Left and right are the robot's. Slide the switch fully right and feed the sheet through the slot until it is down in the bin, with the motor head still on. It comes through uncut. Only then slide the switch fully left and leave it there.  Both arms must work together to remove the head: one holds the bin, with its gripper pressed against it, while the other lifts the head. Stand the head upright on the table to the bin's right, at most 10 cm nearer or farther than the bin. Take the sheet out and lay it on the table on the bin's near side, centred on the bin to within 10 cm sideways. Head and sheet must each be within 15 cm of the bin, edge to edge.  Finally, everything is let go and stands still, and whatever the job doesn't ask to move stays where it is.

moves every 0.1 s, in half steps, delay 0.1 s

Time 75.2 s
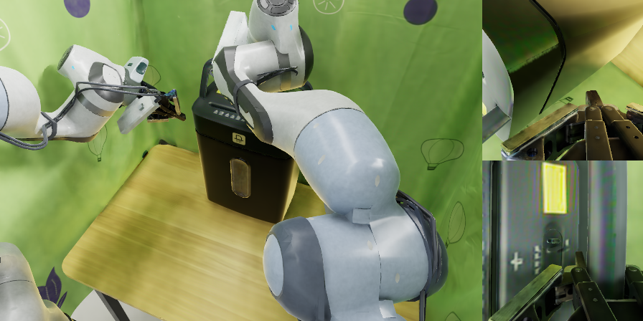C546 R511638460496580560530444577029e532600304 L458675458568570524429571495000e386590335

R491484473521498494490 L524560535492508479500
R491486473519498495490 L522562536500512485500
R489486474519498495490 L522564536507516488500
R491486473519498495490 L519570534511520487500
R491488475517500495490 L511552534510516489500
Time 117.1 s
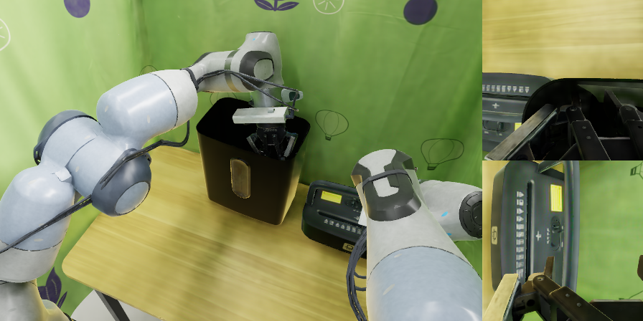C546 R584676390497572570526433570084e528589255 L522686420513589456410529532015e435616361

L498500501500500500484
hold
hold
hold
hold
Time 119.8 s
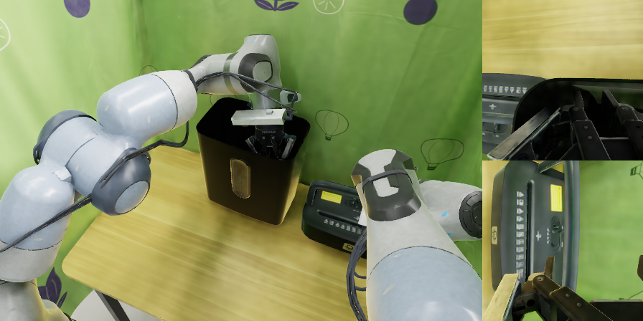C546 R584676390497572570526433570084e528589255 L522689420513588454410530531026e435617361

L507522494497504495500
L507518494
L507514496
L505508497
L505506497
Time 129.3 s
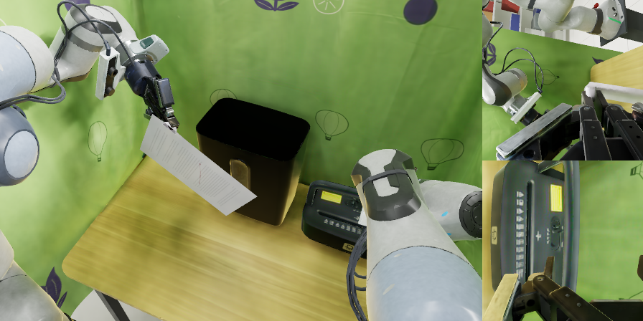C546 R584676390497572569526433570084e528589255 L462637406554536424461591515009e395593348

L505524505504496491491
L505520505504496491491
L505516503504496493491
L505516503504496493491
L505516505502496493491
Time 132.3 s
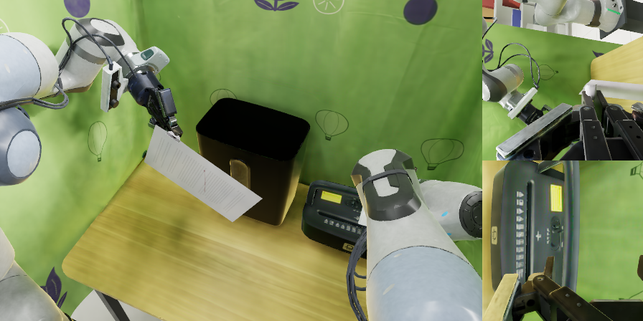C546 R584676390497572569526433570084e528589255 L463643407557535426464592516009e396594349

hold
hold
L499498502
L499496502
hold
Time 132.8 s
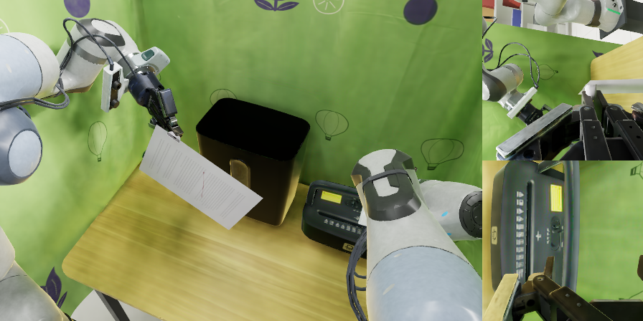C546 R584676390497572569526433570084e528589255 L463644407557535426464592516009e396594349

hold
hold
hold
hold
hold
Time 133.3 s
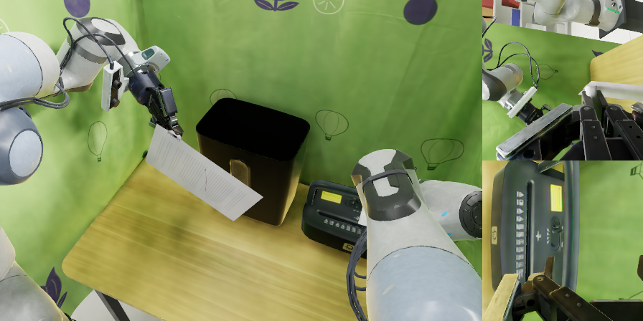C546 R584676390497572569526433570084e528589255 L463643407557535426464592516009e396594349

hold
hold
hold
hold
hold
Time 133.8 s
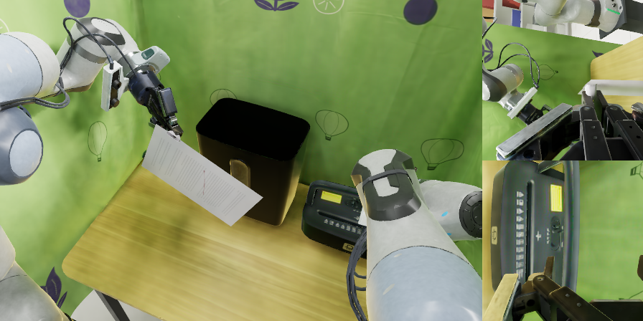C546 R584676390497572569526433570084e528589255 L463643407557535425464592516009e396594349

hold
hold
hold
hold
hold
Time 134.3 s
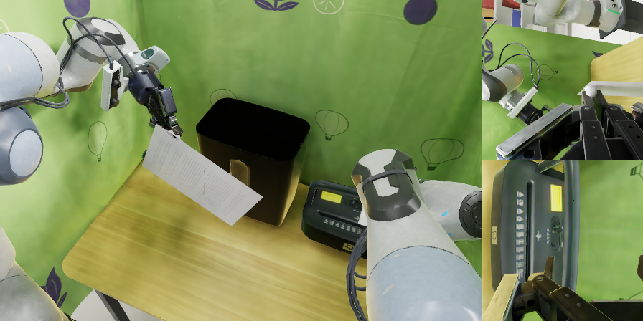C546 R584676390497572569526433570084e528589255 L463643407557535425464592516009e396594349

hold
hold
hold
hold
hold
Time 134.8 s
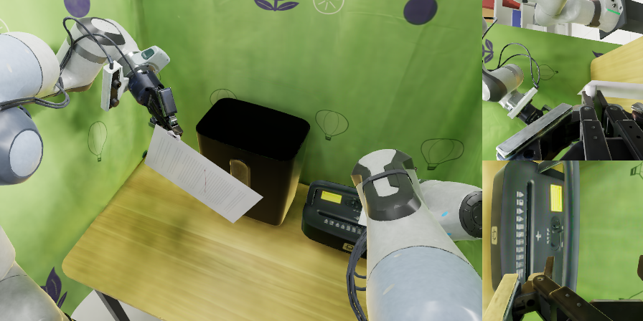C546 R584676390497572569526433570084e528589255 L463643407557535425464592516009e396594349

hold
hold
hold
hold
hold
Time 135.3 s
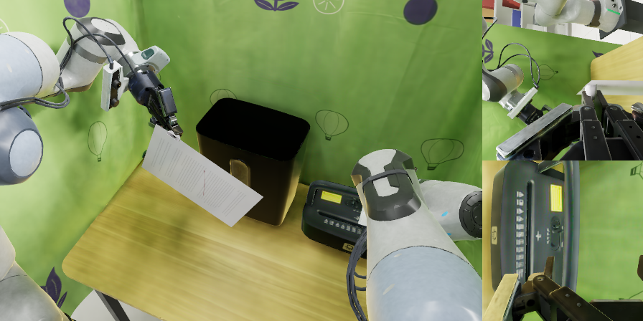C546 R584676390497572569526433570084e528589255 L463643407557535425464592516009e396594349

hold
hold
hold
hold
L501530504499502498491
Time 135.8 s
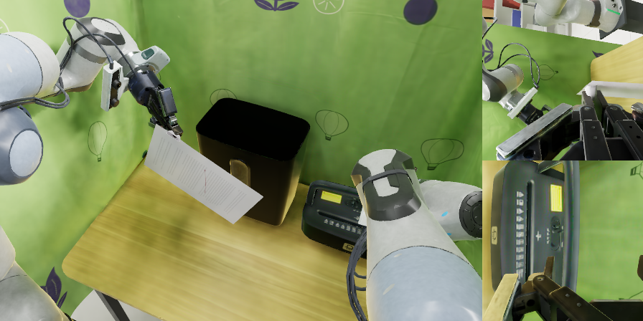C546 R584676390497572569526433570084e528589255 L463643407557535425464592516009e397594350

L505560509
L506588513499504496491
L505580511500504494491
L503590512502504493491
L503592512502504493491
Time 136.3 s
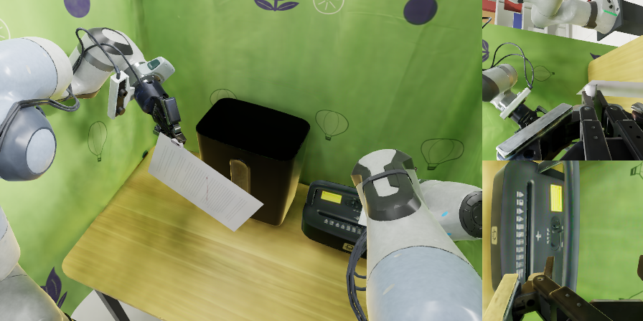C546 R584676390497572569526433570084e528589255 L464654409555533423465593514009e400597354

L503598512504504493491
L500578508505502495491
L500582506505502495491
L500586506506502492491
L502596508506504492491
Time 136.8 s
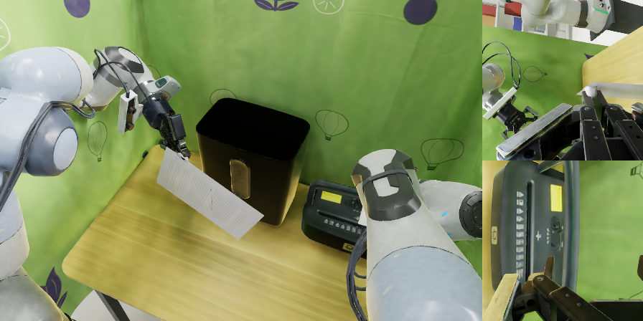C546 R584676390497572569526433570084e528589255 L465668411554531422467593515008e405601361

L501578504506504492491
L499584496510506489491
L496588493517506485491
L495578491519506485491
L489586482522508482491
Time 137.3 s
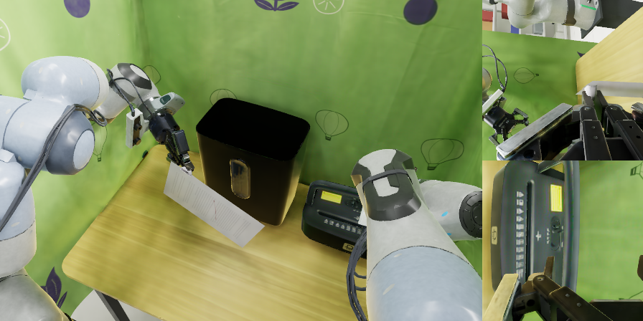C546 R584676390497572569526433570084e528589255 L466683413554531422473594519008e409605366

L485592475527510478491
L485578475524508481491
L479576460530510480491
L474576447536512480491
L467576432544514478491
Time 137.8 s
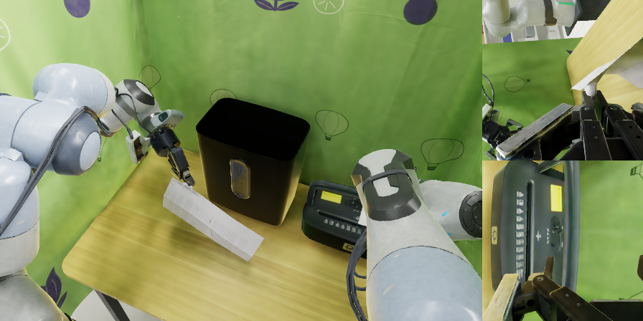C546 R584676390497572569526433570084e528589255 L464697411554536424486593534008e410606366

L465570416548516477491
L464564404552516476491
L465558398554516477491
L465560398555516479491
L463562398553516480491
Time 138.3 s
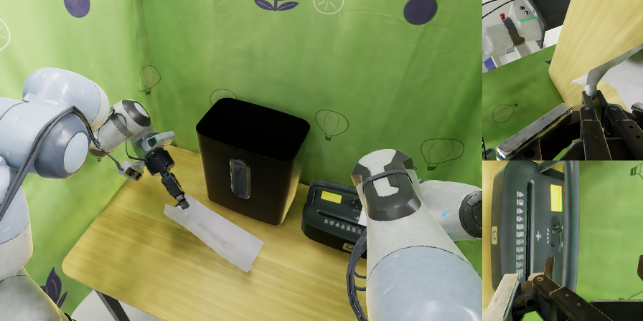C546 R584676390497572569526433570084e528589255 L459712401554549431502581559008e407601360

L469544415540514485491
L468548419540514487491
L469554423544516488491
L472546433537514490491
L472550427539516490491
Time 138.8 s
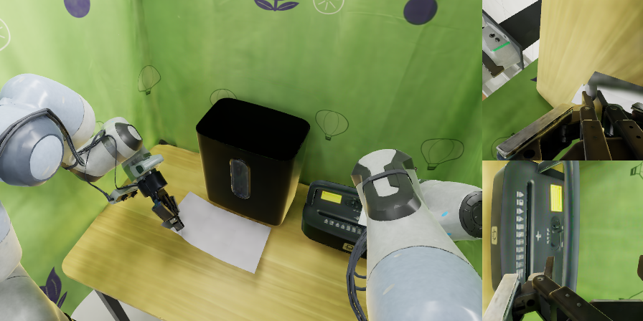C546 R584676390497572569526433570084e528589255 L455723392554560440513564575008e402596352

L472556427544516488491
L480542439537512490491
L486540440537510490491
L491538444539510490491
L493544450543512489491
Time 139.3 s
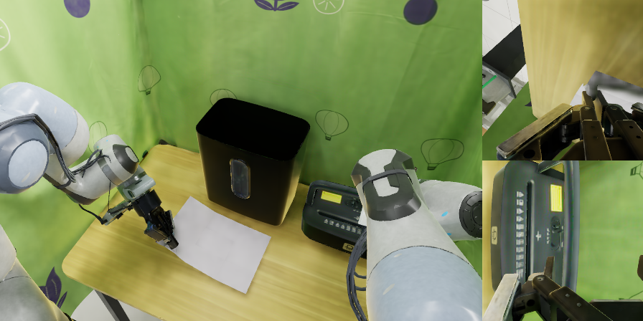C546 R584676390497572569526433570084e528589255 L451733385551569449522548585008e400594347

L492546448545514490491
L491544451544514493491
L492544455544516493491
L491542457544516494491
L489542457544516494491
